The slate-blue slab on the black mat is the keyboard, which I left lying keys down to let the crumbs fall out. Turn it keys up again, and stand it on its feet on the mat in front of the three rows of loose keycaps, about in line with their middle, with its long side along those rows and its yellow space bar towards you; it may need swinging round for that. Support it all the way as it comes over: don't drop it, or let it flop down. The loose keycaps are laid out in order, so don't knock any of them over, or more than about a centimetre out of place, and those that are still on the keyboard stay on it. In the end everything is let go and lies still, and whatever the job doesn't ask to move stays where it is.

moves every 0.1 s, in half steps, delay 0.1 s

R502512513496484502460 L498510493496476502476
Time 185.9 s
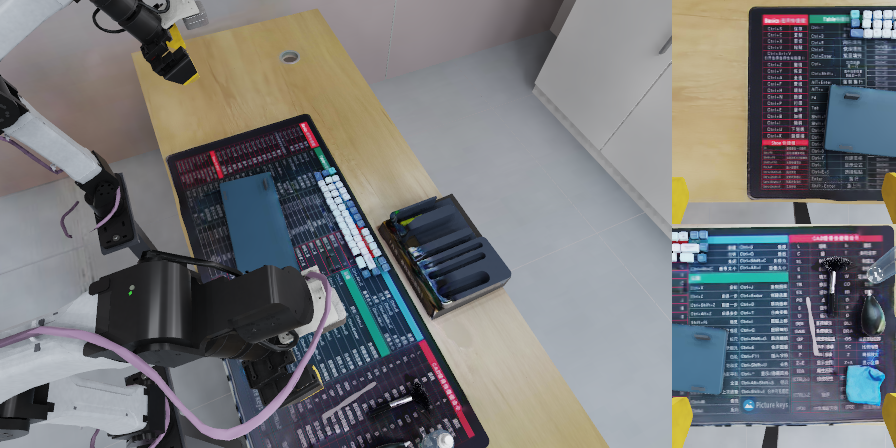C560 R489643285543589517541498409094 L428642420543588519542499409095

R504526525490468502460 L497522486489452503476
R503552544486448506460 L500536462483436506487
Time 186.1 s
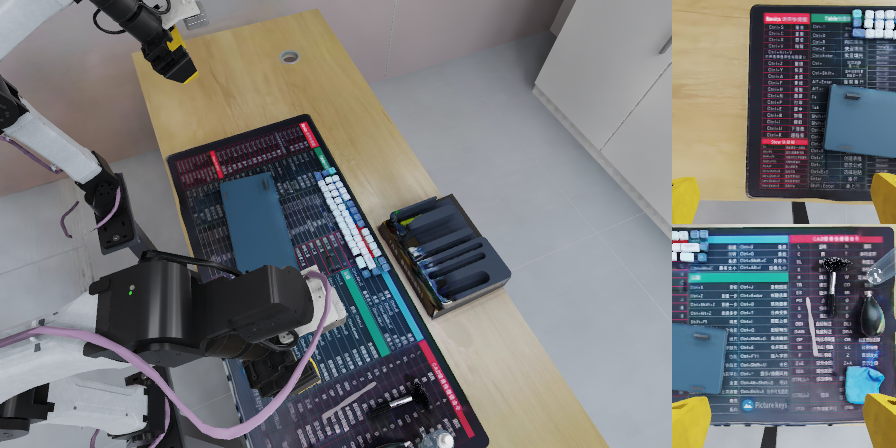C560 R489643285543589518543497410066 L429643420541589520546499411078

R502572557482436513474 L501542446480426506500
R499590568481424518484 L505552425478418506500
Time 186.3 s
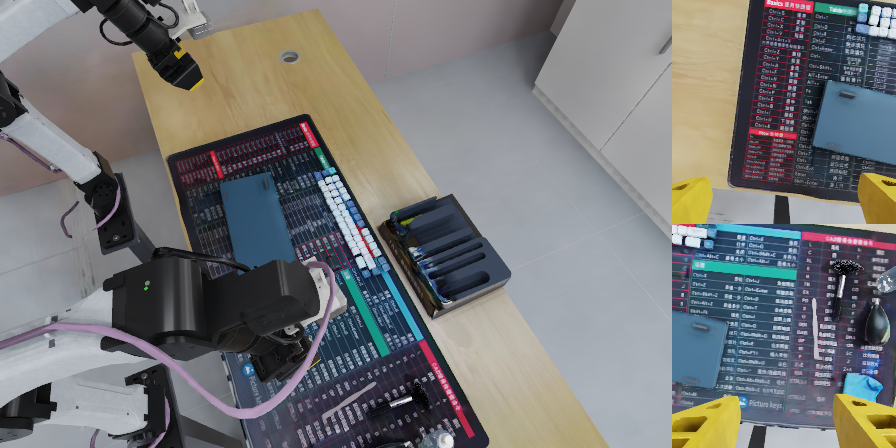C560 R489647288538590519554494416040 L430647415536591520556496417071

R498598578481416520500 L505560414475412509500
R493608584478410523500 L506568404472408512500
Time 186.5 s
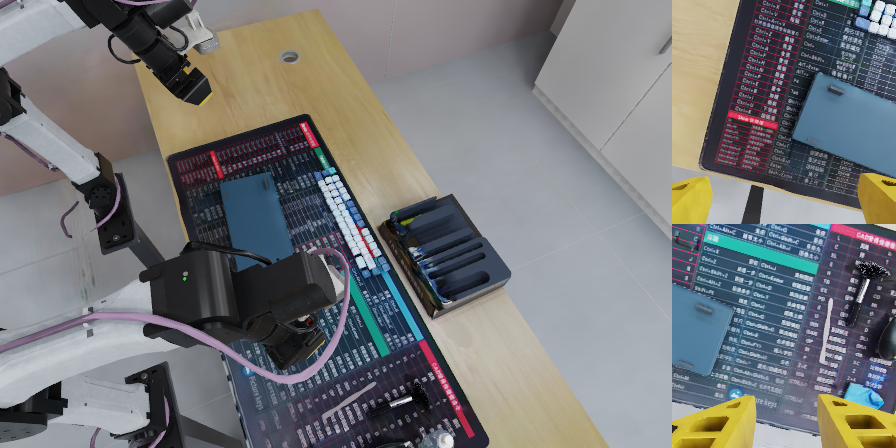C560 R489655293530594519569493428030 L432651408530593520568493427071

R491610588478406526500 L510576402471404516500
R488614588477404528500 L511584401469404521500
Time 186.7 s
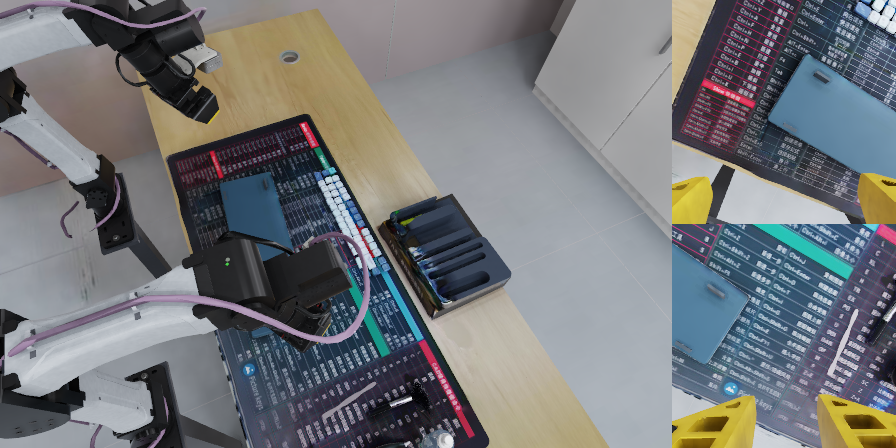C560 R489663300519596519584494446030 L434656398524595518580491441071

R486616585478406529500 L511584401470404524500
R484610578478410529500 L508578404472410523500
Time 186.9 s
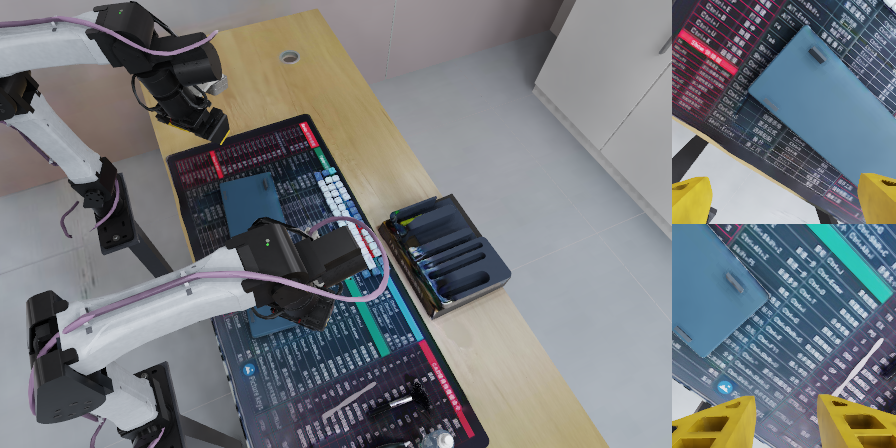C560 R489673307507599515595498467030 L436663389515598514590492458071

R487600575480414527500 L508574404472414523500
R491582568482422525500 L504568411477426522500
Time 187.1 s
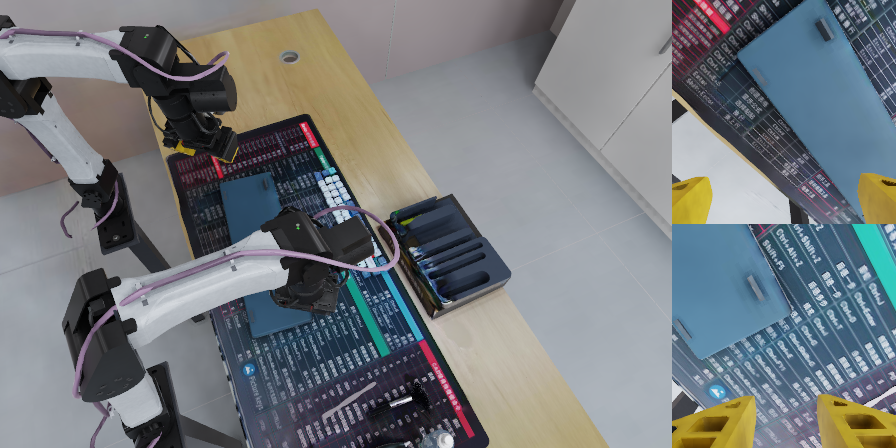C560 R488684315496599509599505489030 L438669381507599510597495477071

R493572560484430520500 L502562419479434522500
R490556543485446519500 L495550438486450520500
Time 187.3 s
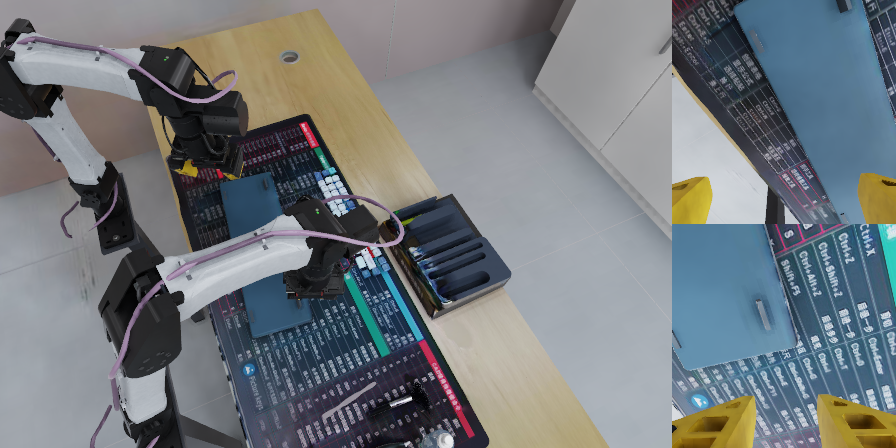C560 R489691322490599504599510509030 L440675374501600505600499493071

R485544530486458517500 L493540452491460519500
R482524510489474514500 L489524473495474514500
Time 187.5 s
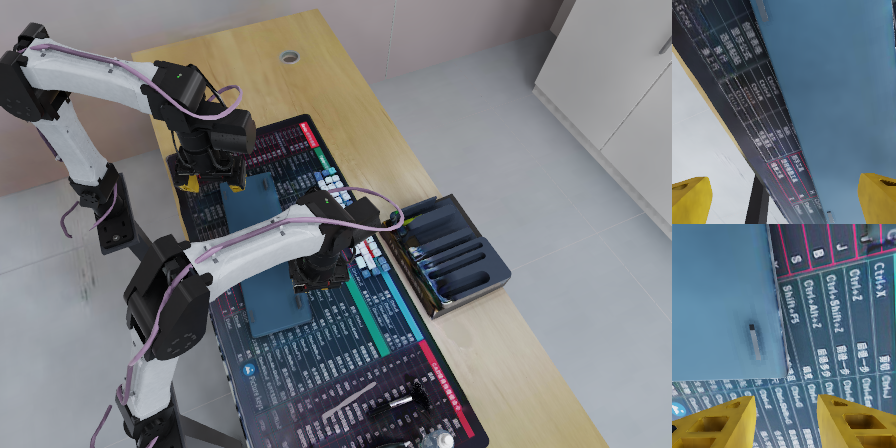C560 R490697327487599500597513522030 L441679369498600502600502504071

R480508495490484513500 L485514486498484511500
R480498486492492512500 L484508496499490510500
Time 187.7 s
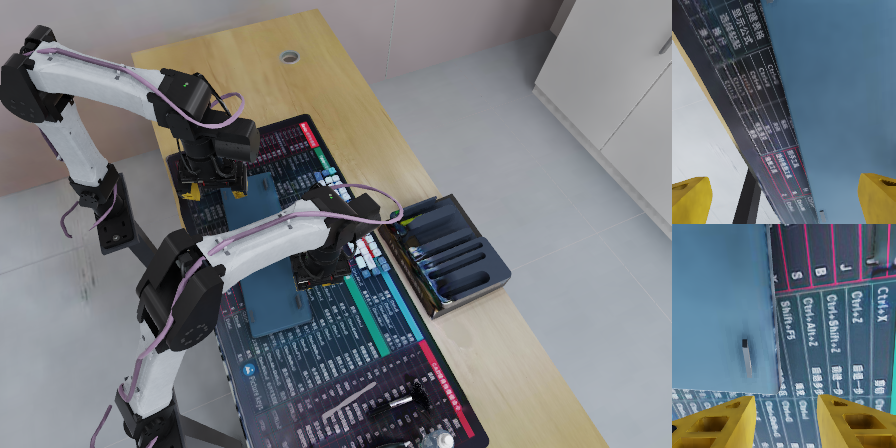C560 R490699329486599498595514527030 L441680367496600500599504510071

R480496486490494510500 L482506499500494511500
R480496486490496510500 L482506499500496511500
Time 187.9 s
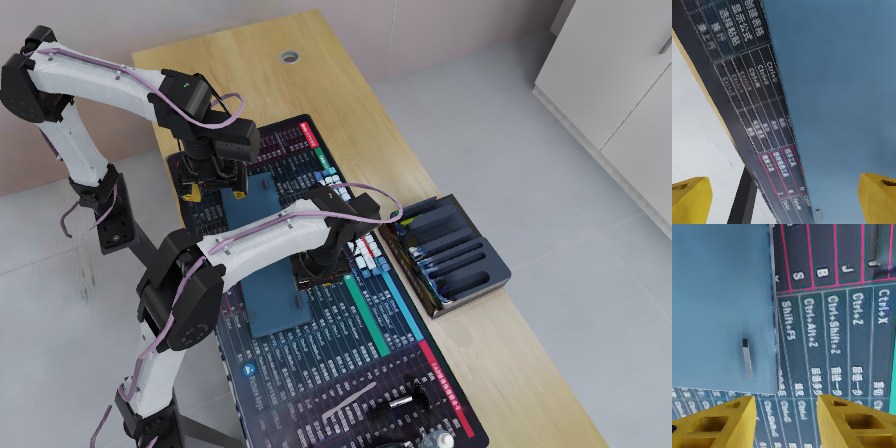C560 R490699329486599498595514529030 L441680367496600499599504512071

R478498485492496512500 L480506501500496511500
R481500488493498510500 L480506501500498511500
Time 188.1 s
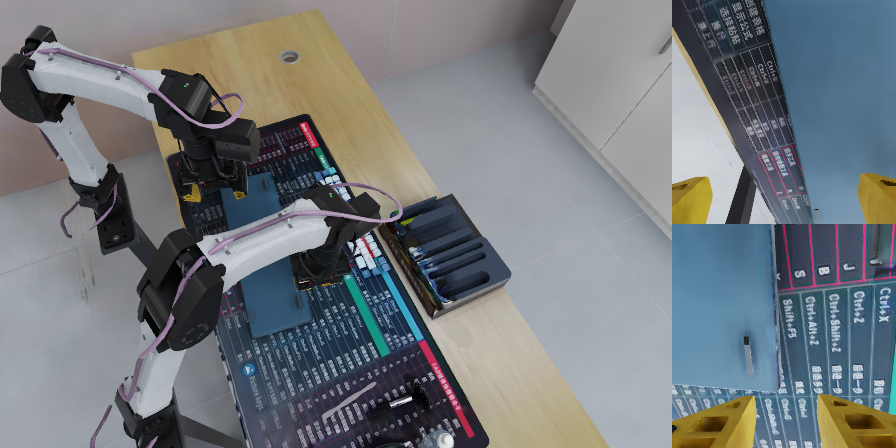C560 R490699328485599497595515529030 L441681367496600499599504512071

R484502491495498509500 L483504500502498510500
R489500495496500504500 L487502502502500507500
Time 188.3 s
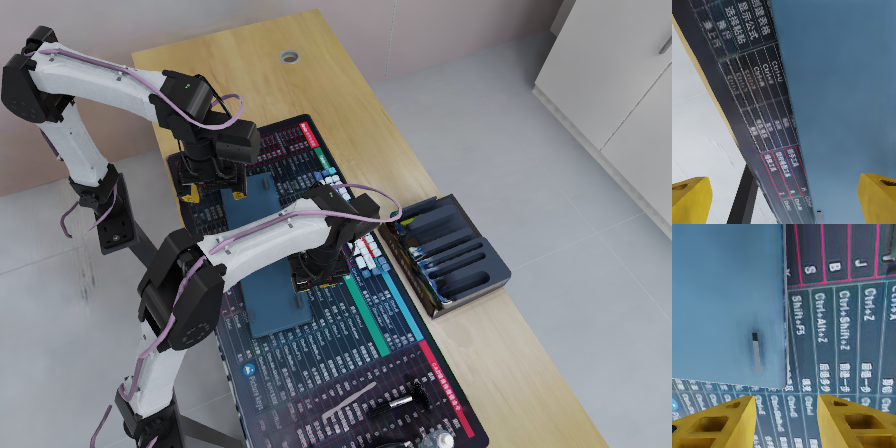C560 R488699327483598495594518529030 L440681367494600499599506513071

R494500497 L493500502
L496498502
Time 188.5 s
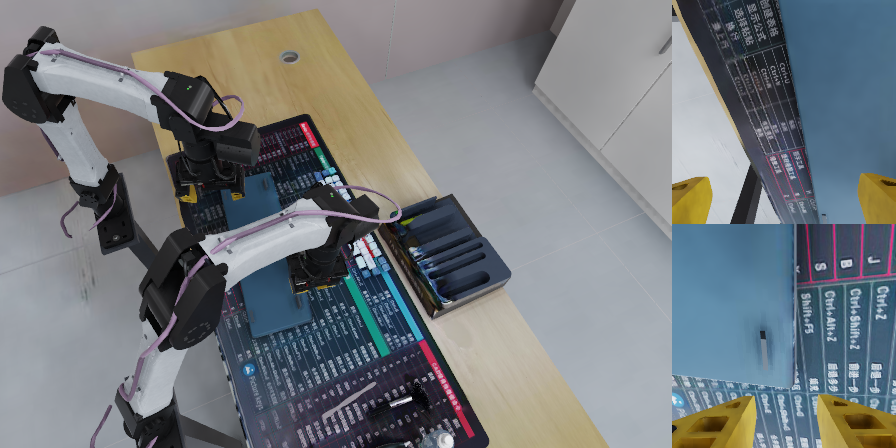C560 R487699327481598494594520530030 L439681367492600499599508513071

hold
hold
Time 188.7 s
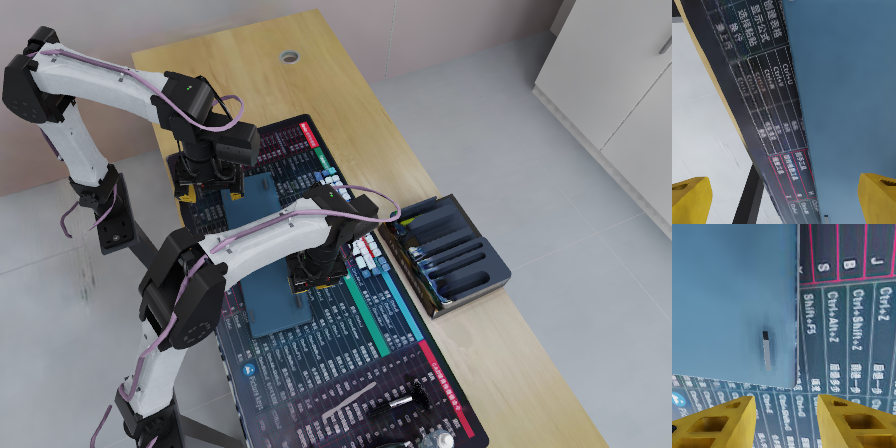C560 R487699327481598494593520530030 L439681367491600500599509514071

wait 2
R496524502500500508500
R492548500500500514500
R483566495498500517500
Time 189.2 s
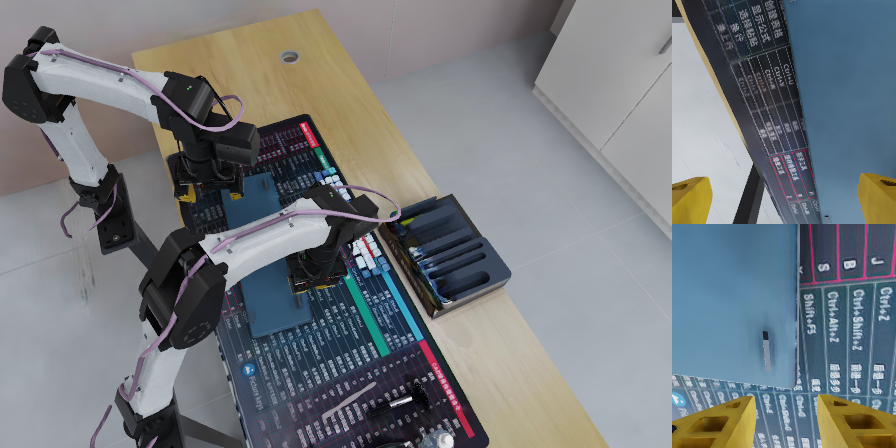C560 R487700327481598493593521530030 L439681367491600500599509514071

R473576491496500519500
R474562492498500514500
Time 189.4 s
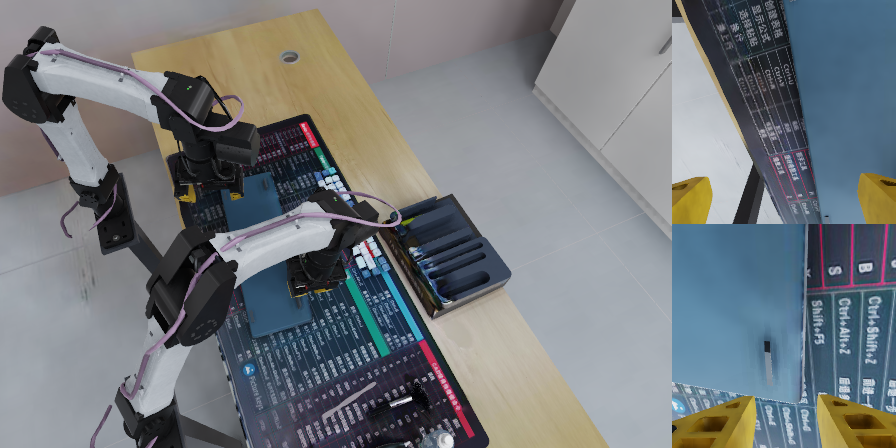C560 R485705326476597491592526529030 L439681367491600500599509514071

R482546499502500510500
R492530503504500504500
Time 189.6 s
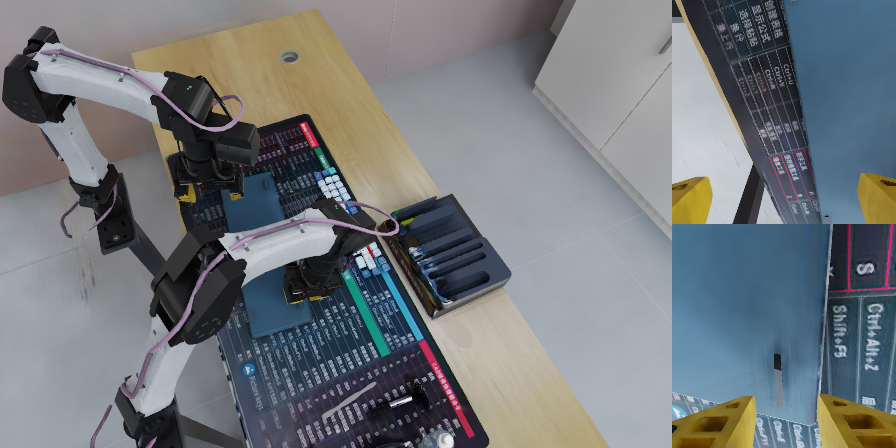C560 R483709324473596488591530528030 L439681367491600500599509514071

R493524504506502503500
R494520503506502503495
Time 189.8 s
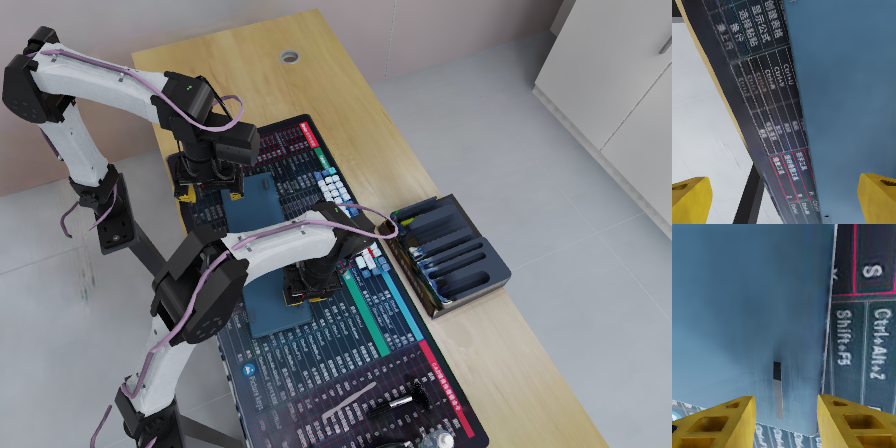C560 R483710324472595489591530528030 L439681367491600500599509514071

R494518503504500504495
R494514503504500504490
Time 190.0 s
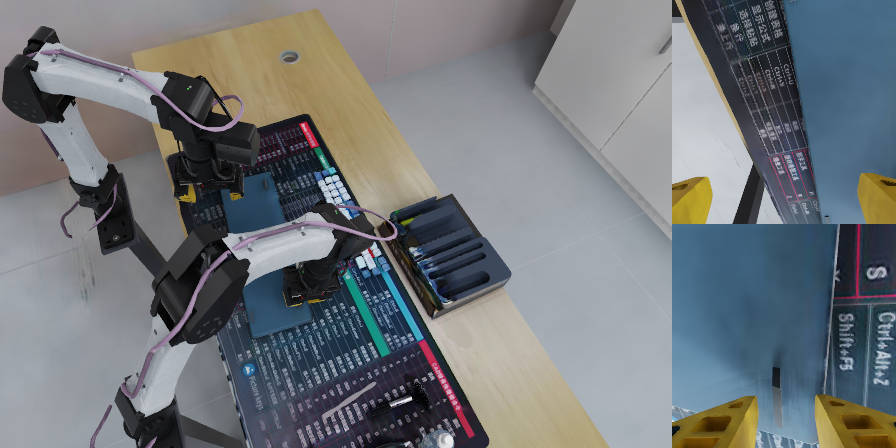C560 R483711324472595489591530528027 L439681367491600500599509514071

R492514503504500504490
R496516504504502501490
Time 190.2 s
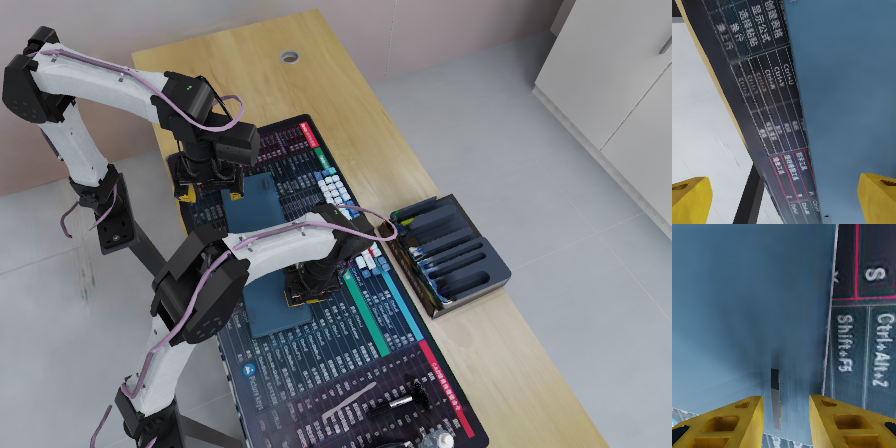C560 R483712324472595489591530528020 L439681367491600500599509514071

R500516506504502498491
R504508507507506490493
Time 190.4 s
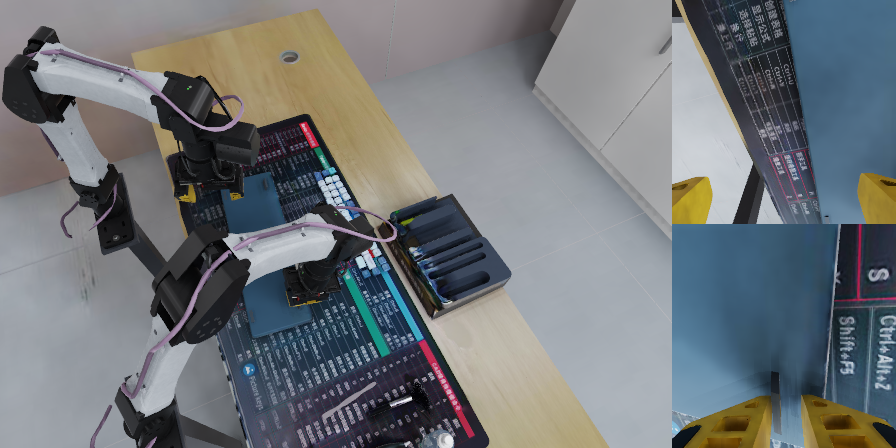C560 R482712324472595489591530528012 L439681367491600500599509514071

R506502508508508483495
R504486504513510468495
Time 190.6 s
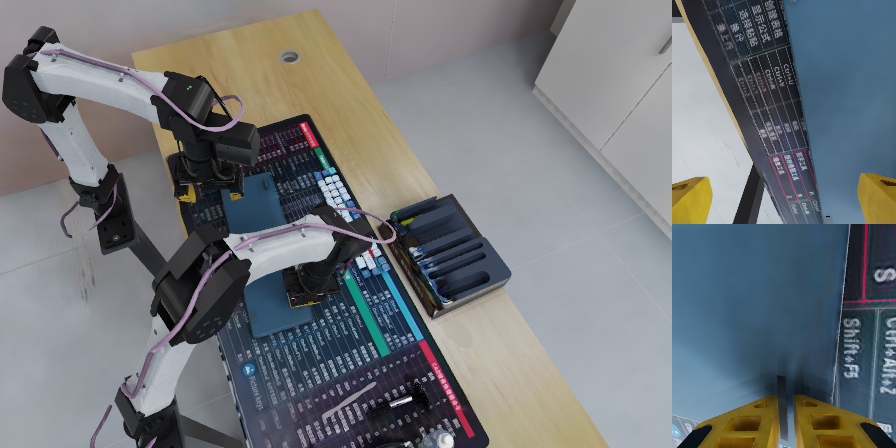C560 R482713324472595489591530528006 L439681367491600500599509514071

R503470503514512459495
R499460499517516450500 L503500497
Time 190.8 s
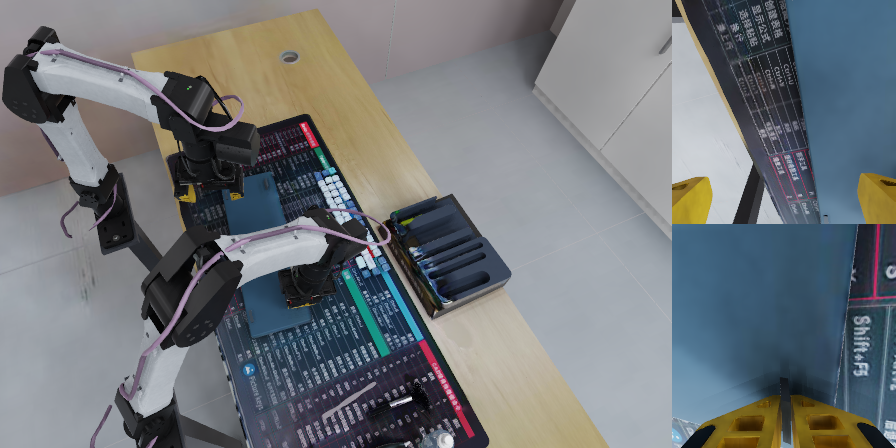C560 R480712323476597491593526527004 L439681367491600500599509514071

R503452500518516440500 L505500494
R500450497518518437505 L508500491
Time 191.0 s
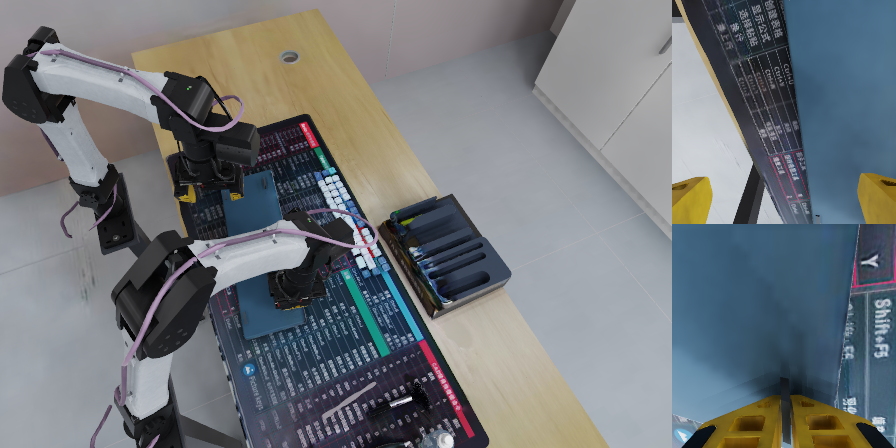C560 R477710321485599494595516525004 L439681367491600500599509513071

R498450496517518436500 L511500488
R496454493517520436500 L515502487499496499500
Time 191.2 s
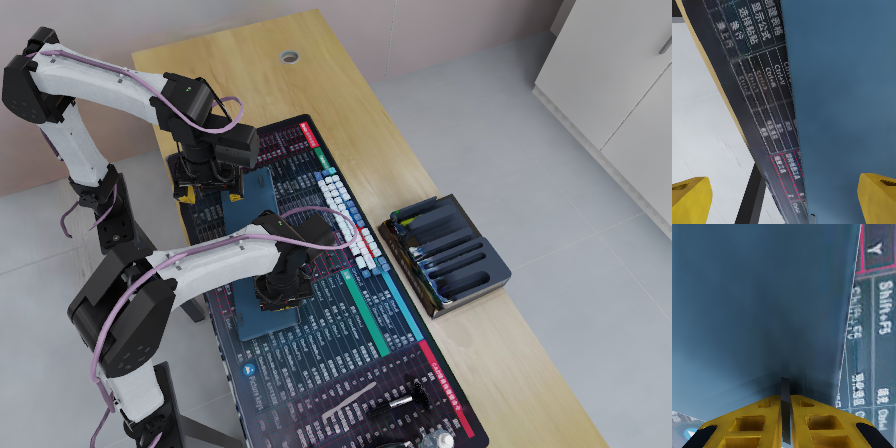C560 R474706320498600497597503523004 L439681366491600500599509512071

R495452490515522434500 L518504484
R488456486514526436500 L521506481
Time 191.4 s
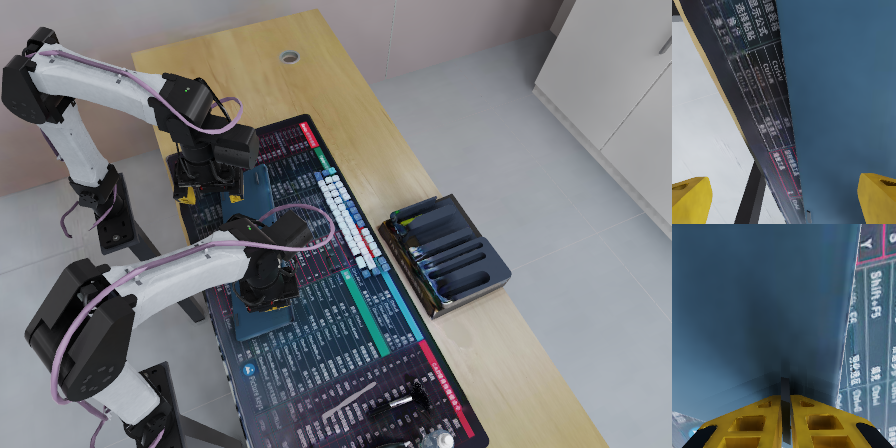C560 R471703319512599501597488522004 L439681365492600500599508512071

R485458483512528437500 L521508478
R485458483512528437500 L522506477
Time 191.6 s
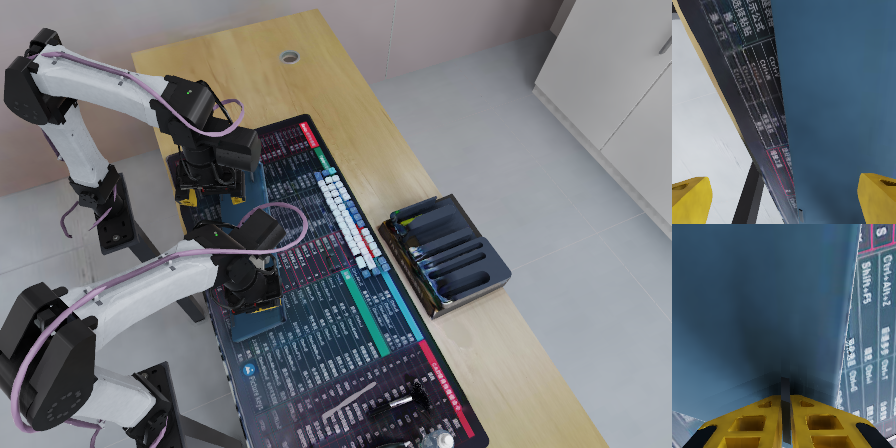C560 R468700318525597503595475520004 L440681364492600500599508512071

R484458485514526436500 L522506477
R487460485515524434500 L522506477
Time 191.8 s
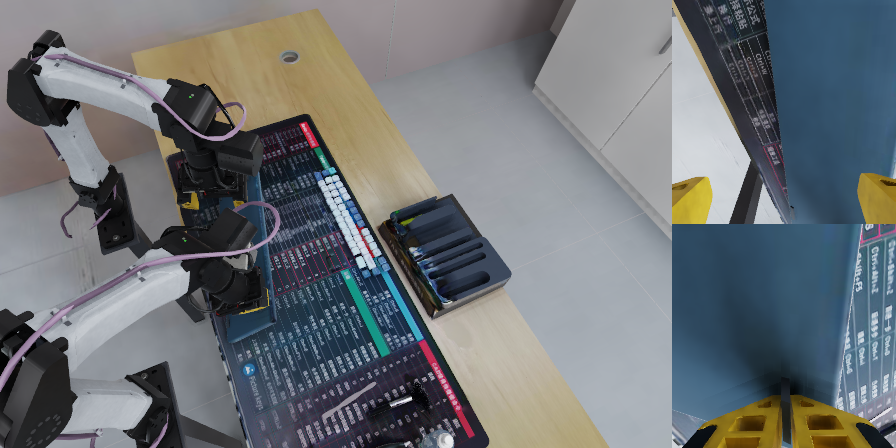C560 R464697317537593504591463517004 L442681362492600500599508512071

R490460485515522434500 L520508475
R488464483517522436500 L518508475
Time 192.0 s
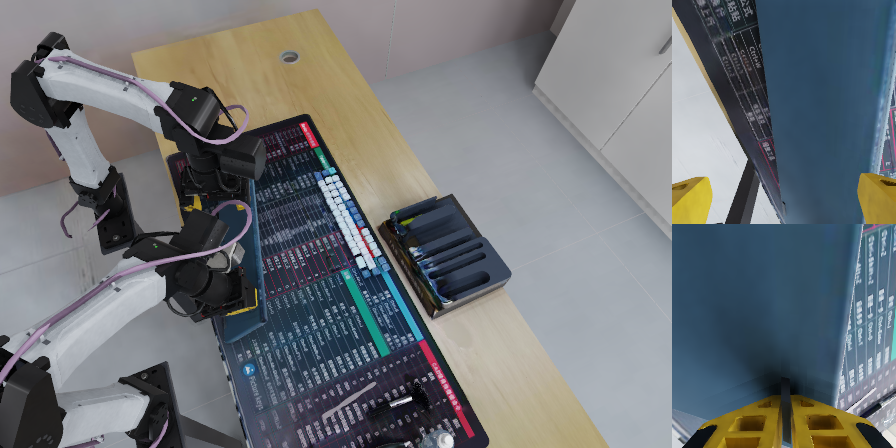C560 R460695316550587505585450515004 L443681360493600500599507512071

R488466483519520436500 L519508477
R484470485521518437500 L518508478
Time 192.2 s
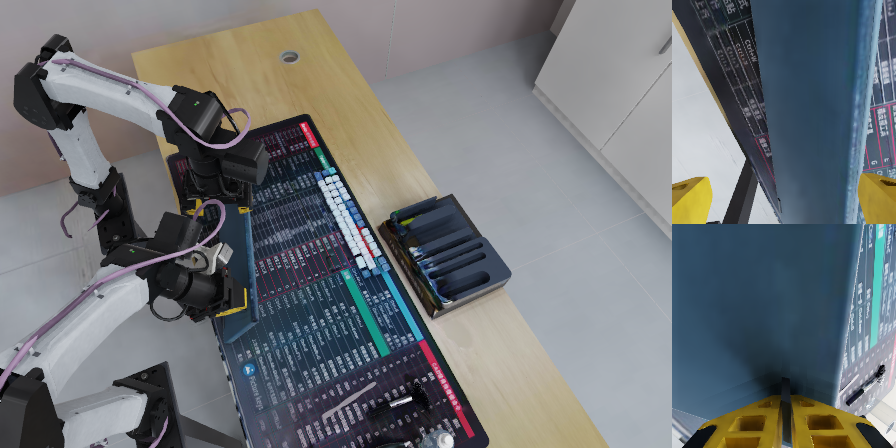C560 R457693315561579506578439514004 L444681359493600500599507512071

R484474485521516443500 L516508480
R493478487518516454500 L512508484
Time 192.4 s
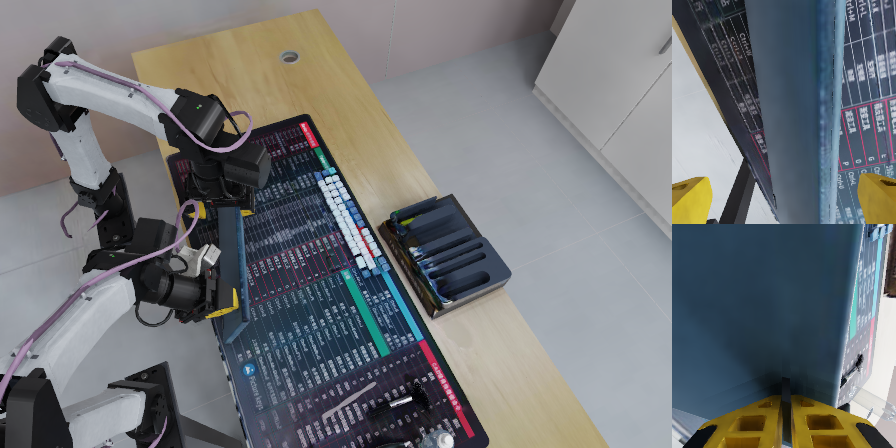C560 R453692315571570508569429512004 L445682357493600500599507512071

R497482492517512461500 L510506487
R497486497516510466500 L508506488
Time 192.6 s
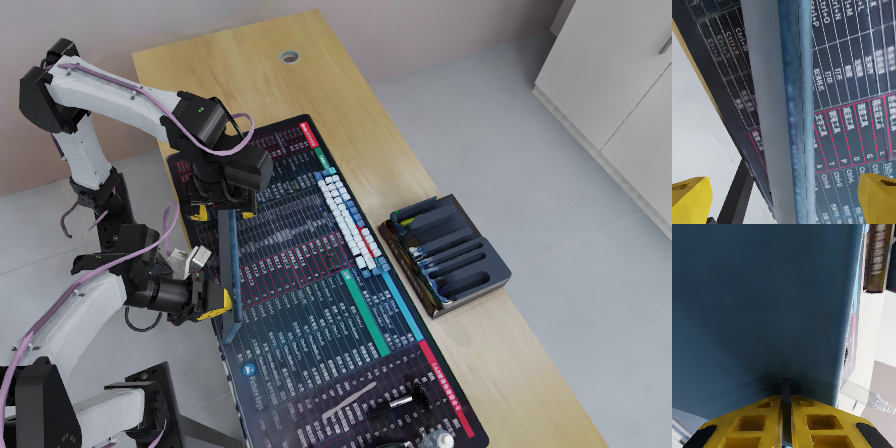C560 R451692314577564509563423511004 L446682356493600500599507512071

R497488497516506468500 L508506488499496504500
R499490499515506473500 L505508489
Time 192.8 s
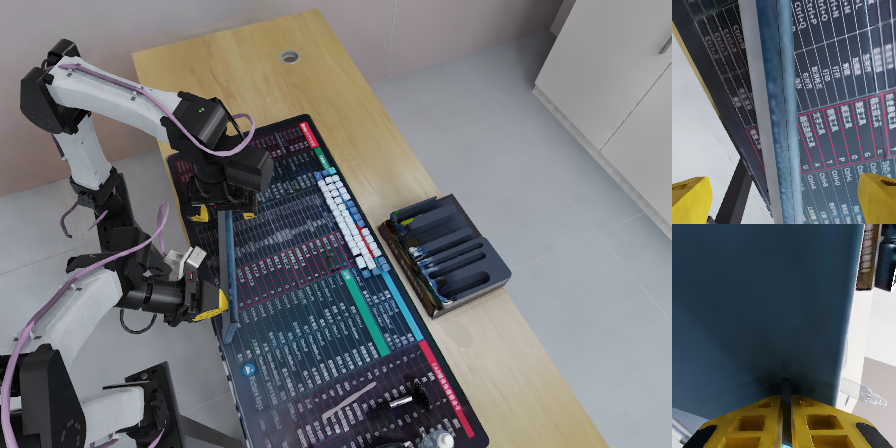C560 R449691314580559509558419510004 L447682356494600500599506512071

R499492501513502477500 L504508490
R499494504511500480500 L503508491
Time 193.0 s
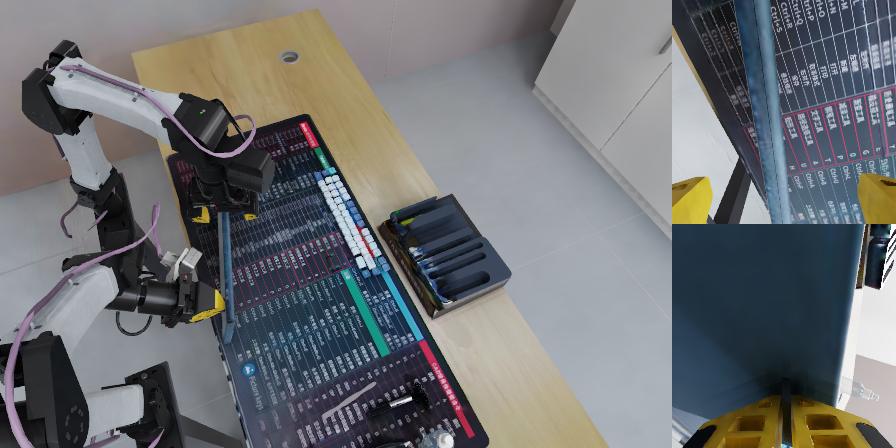C560 R448691314583555509555417509004 L447682355494600500599506512071

R496496507509498481500 L504508493
R497498509508498483500 L503508491
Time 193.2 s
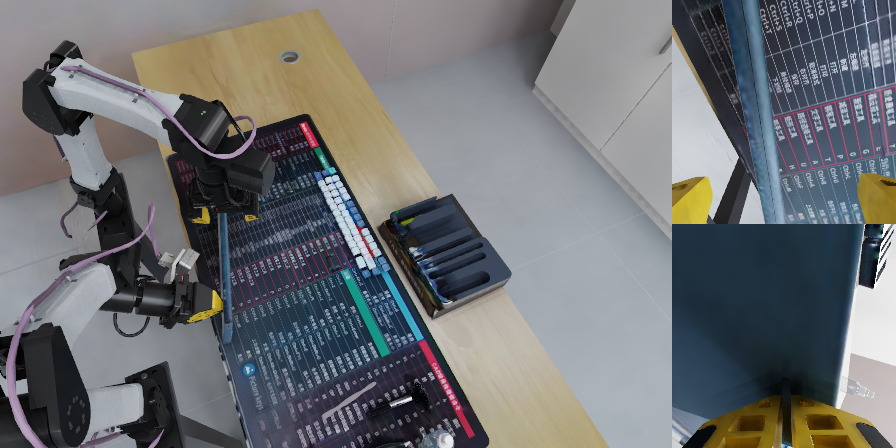C560 R448691314584553510552415509004 L448682355494600500599506512071

R500498508508498486500 L501508493
R503498508507498490500 L500506494
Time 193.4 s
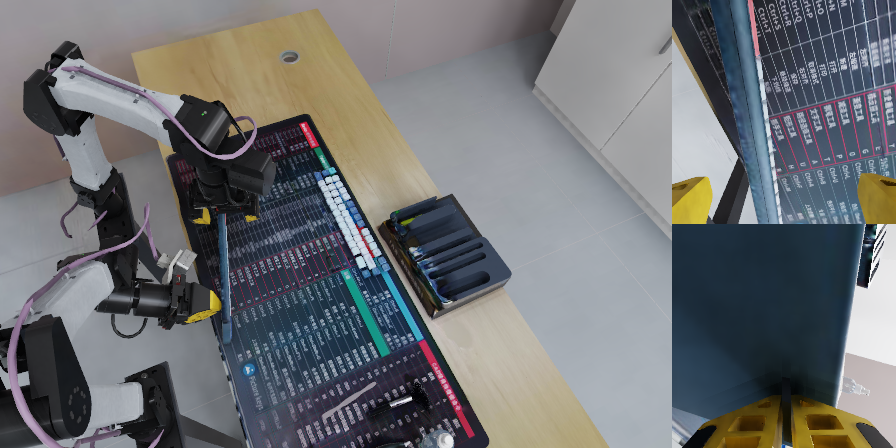C560 R447691314586550510550414509004 L448682355494600500599506512071

R505498510507498493500 L501506496
R506498508507498493500 L501506496
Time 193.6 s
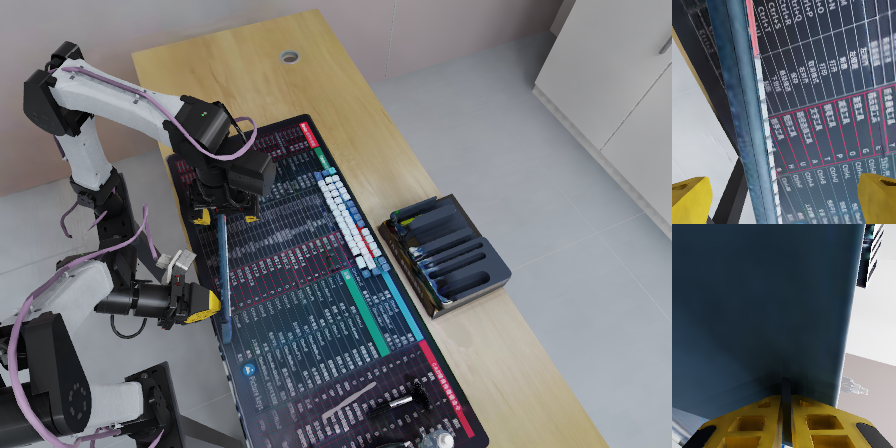C560 R447691314586550510549413509004 L448682354494600500599506512071

R505498510507498493500 L500506497
R505498510507498493500 L496504499
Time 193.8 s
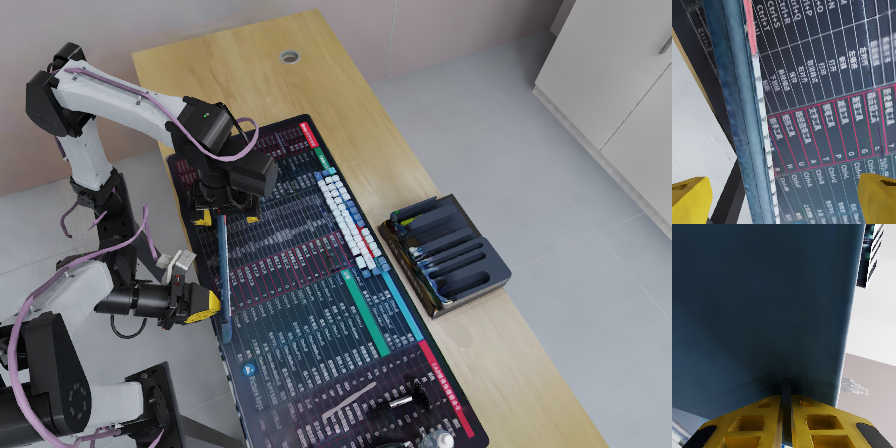C560 R447691314586550510549413509004 L448682354493600500599507513071

R506498508505498494500
R504498507504500496500
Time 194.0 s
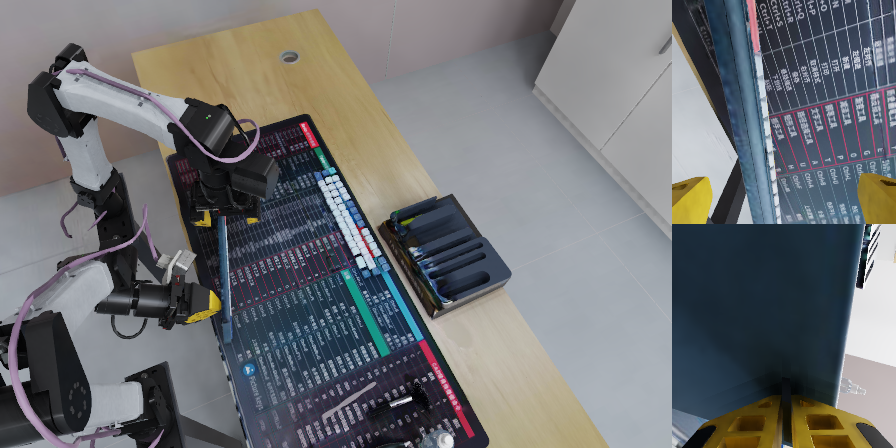C560 R447691314587548511548412509004 L448683354492600500599508514071

R503498506
R500498506
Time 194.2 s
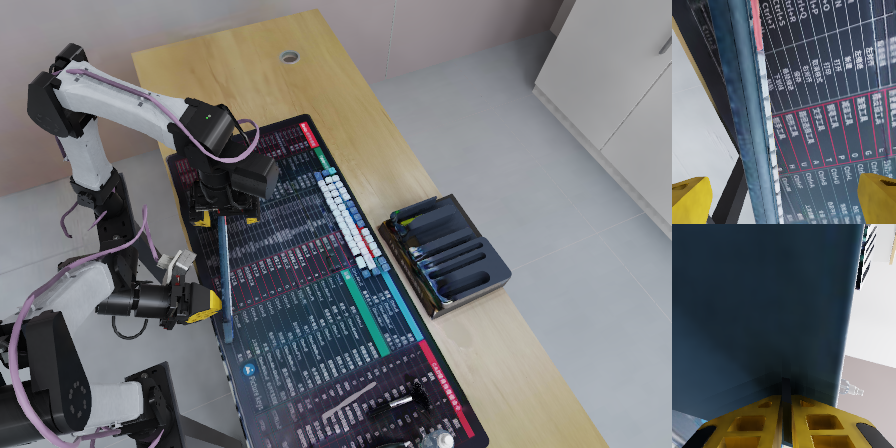C560 R447691314587547511546412509004 L448683354491600499599509514071

R499498504
R499498504
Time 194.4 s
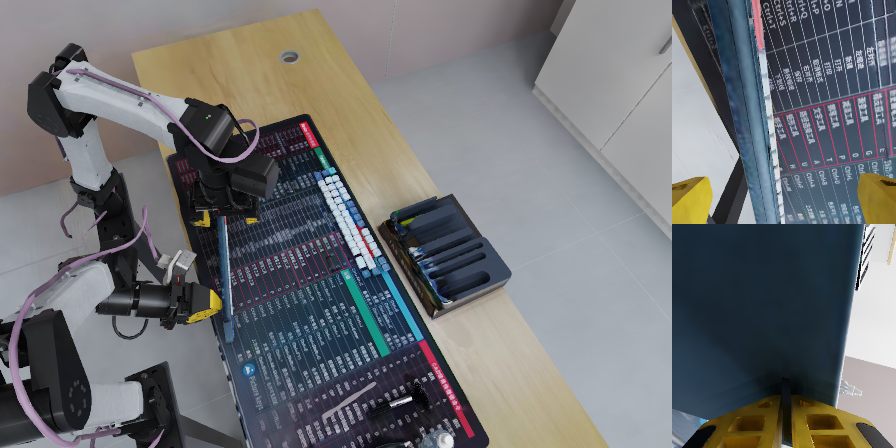C560 R447691314588547512546412509004 L448683354491600499599509514071

R499498504
R499498504
R499498504
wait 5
R500498503503500500490 L490504496500502500500
L477510492499502501500
L476524494497502506500
L479530494496502507500
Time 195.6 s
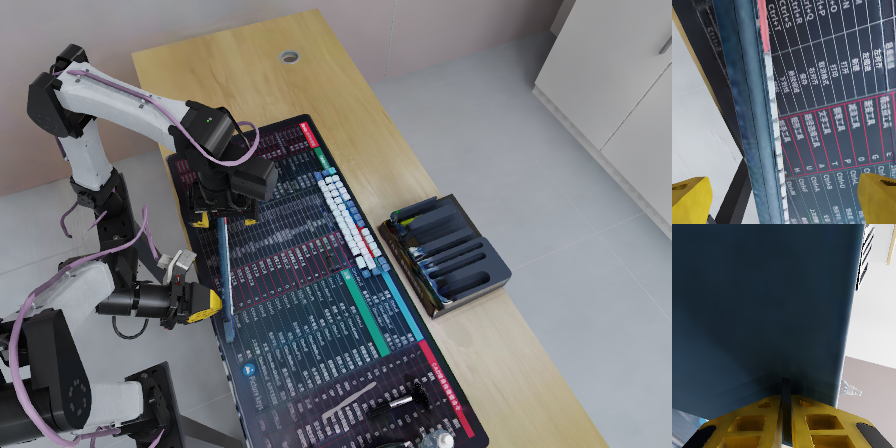C560 R447691314588546512546411509004 L446685354489599500598511513071

L490528496495500506500
L493532496496500507500
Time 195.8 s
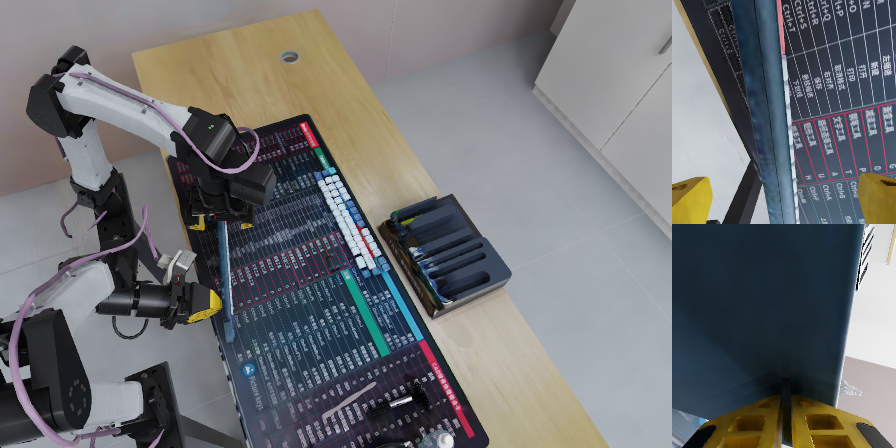C560 R447691314588546512546411509004 L444687354486599500598514513071

L494532497499500507500
L494532497499500507500
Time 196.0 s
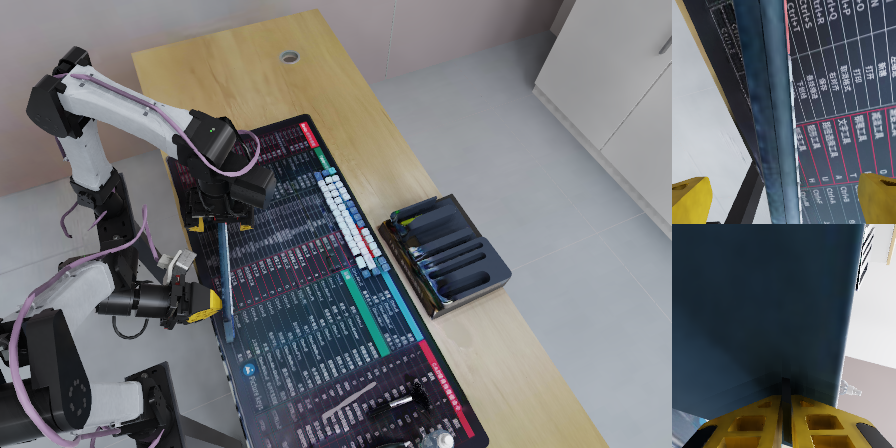C560 R447691314588546512546411509004 L443688353484599499598515513071

L496526499500502506465
L499518499499500504465
